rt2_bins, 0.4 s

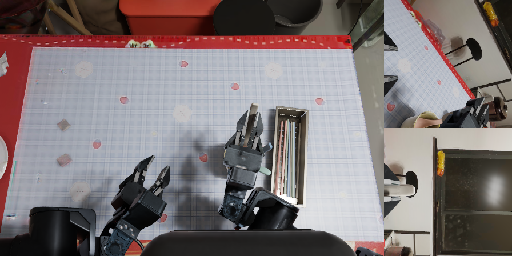R 382 -103 245, 96 -25 11, -26 -97 2, 15. L 268 113 233, 82 -34 -47, -52 -78 -35, 33. Camera 156 33 908, 29 0 -96, 1 -100 0

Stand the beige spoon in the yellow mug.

0 119 131 83 132 118 126 255 128 128 128 128 128 128 174
